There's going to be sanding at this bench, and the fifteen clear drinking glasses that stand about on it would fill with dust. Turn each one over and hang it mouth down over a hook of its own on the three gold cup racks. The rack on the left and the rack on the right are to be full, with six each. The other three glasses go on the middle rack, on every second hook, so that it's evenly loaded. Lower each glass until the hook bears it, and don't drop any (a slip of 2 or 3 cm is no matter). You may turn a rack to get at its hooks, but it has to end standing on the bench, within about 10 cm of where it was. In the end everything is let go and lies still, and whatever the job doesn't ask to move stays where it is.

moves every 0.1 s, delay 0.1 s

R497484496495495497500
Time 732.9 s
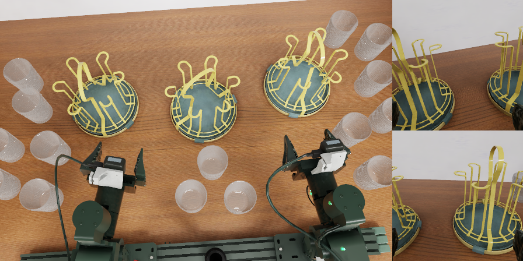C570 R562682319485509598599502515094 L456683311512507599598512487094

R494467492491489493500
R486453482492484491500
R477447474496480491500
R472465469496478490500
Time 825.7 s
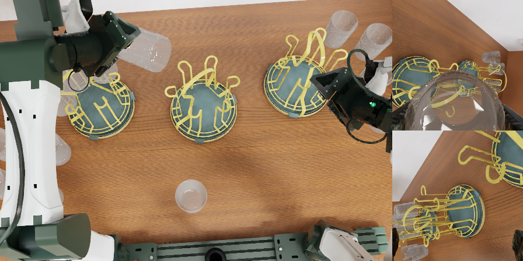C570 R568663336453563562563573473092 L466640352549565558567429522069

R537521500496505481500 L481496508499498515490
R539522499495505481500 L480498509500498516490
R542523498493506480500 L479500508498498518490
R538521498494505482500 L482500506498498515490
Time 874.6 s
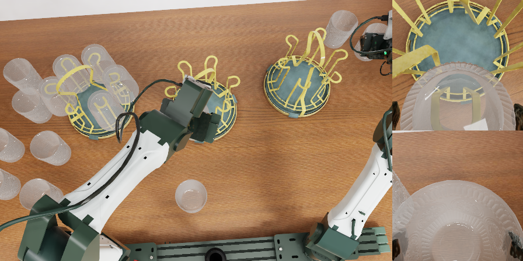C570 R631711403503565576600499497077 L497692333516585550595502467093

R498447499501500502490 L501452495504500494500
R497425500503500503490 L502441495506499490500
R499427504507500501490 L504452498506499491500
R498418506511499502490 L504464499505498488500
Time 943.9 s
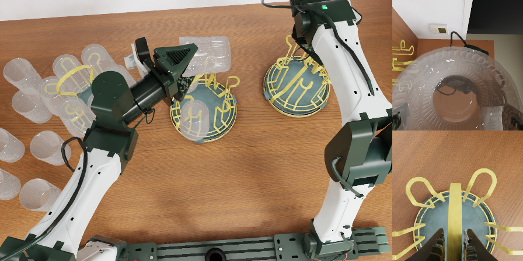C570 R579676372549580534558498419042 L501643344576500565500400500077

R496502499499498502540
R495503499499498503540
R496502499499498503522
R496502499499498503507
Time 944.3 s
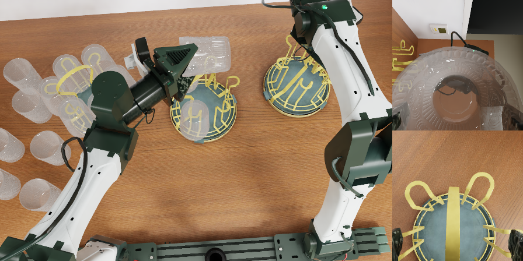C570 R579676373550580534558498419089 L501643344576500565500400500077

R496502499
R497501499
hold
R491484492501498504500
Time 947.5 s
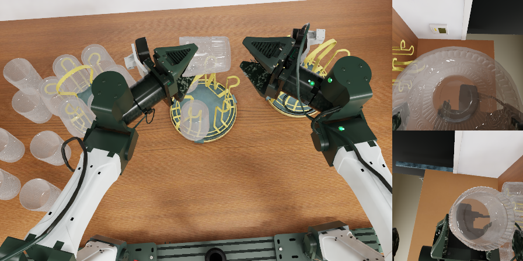C570 R521635342416501554506600508092 L501643344576500565500400500077

R480516507493498503500
R484513508494500502500
R488510508496501502500
R490506507497501502500
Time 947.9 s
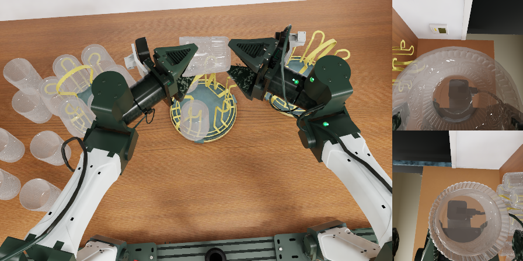C570 R514640344414501551503600502092 L501643344576500565500400500077

R492504506498501501500
R492504506
R491501506
R491499506499501502500
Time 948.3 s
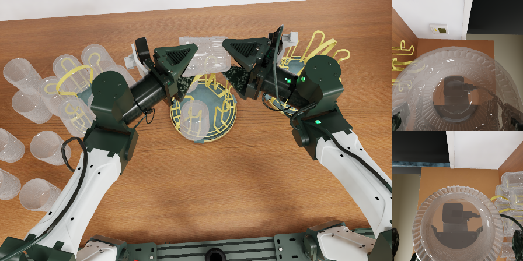C570 R512642345414502551503600501092 L501643344576500565500400500077

R493497505
R496495504
R498494503
R498494502
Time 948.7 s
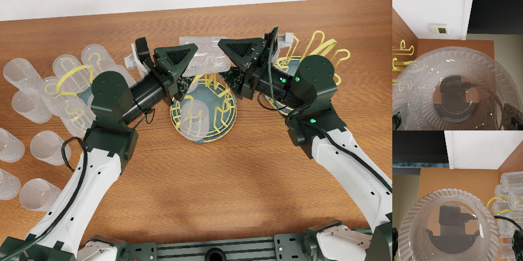C570 R511643346414502551502600500092 L501643344576500565500400500077

R498494502
R498495502
R499497501
hold
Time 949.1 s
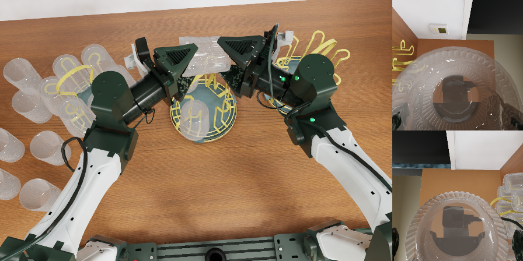C570 R510642347414501551501600500092 L501643344576500565500400500077

hold
hold
R500500500500500500460
R500500500500499500460
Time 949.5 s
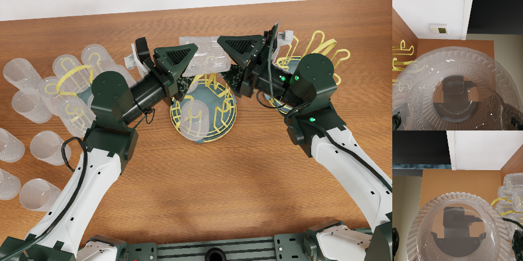C570 R510641347414501552501600500082 L501643344576500565500400500077

R500500500501499500460
R500499500501500500460
R500499499501500500460
R500499499501500500460
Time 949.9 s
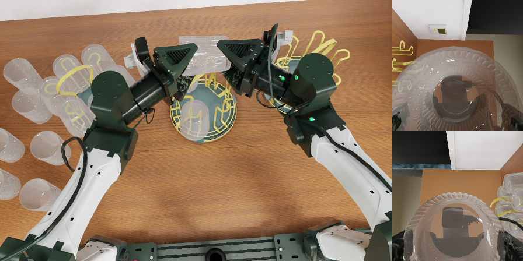C570 R510642347414501551501600500068 L501643345576500565500400500077

hold
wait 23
L500501500500500500518
L500502500500500500518
L500502501500500500515
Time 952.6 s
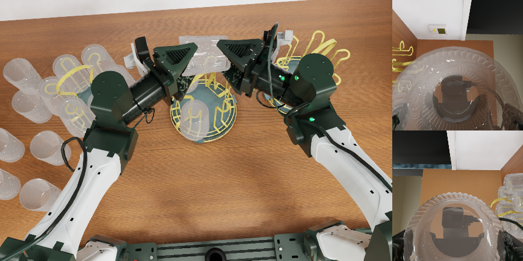C570 R510641347414500551501600501068 L501643345576500565500400500085

hold
L500502500
L500502500
R512500500 L488503496
R523500499 L476504491
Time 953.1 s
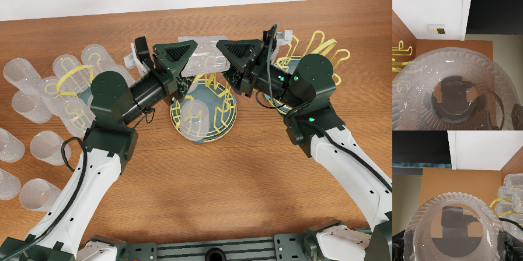C570 R510642347414500551501600501068 L501642344576499565499400500092

R532499499500499496490 L467509482498499505500
R537496498501498493490 L464513476496498509500
R533493497504496491490 L468514474497498511500
R531485498509495489490 L469514474498498513500
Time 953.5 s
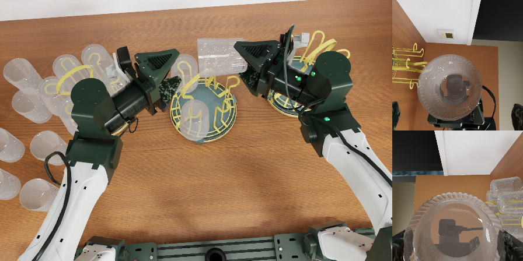C570 R522648348416510554507599493068 L489645339572508568505400507092

R531477500512494487490 L469518474497497514500
R529472501515494487490 L471517476498498514500
R529471501517493485490 L471516476498497516500
R530476503516493484490 L470518476497497518500
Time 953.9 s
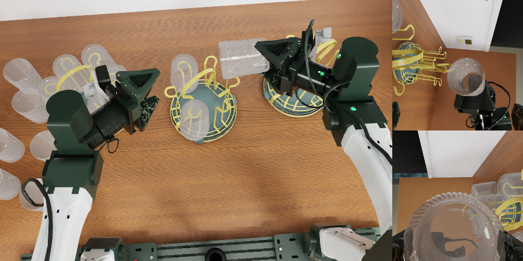C570 R533647350418522553521597493068 L479652330566525571517403518092

R524479504516493486490 L475509482501498516500
R525482508516493485490 L474501484503497517500
R527488509513493483490 L471503481501496518500
R523487509512494486490 L475502486502496516500
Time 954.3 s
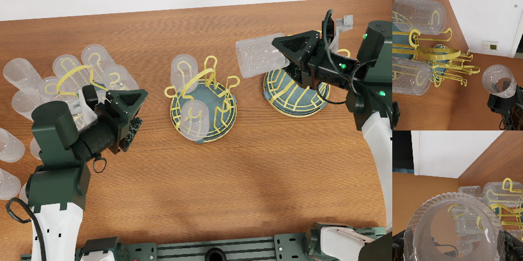C570 R542646350421533552537593498068 L471659321559541570529409529092

R525486510515494485490 L473502487502495518500
R528487510513494483490 L469507484498494520500
R524488510512495487490 L473505488499495517500
R526489513513495485490 L471504489500495518500
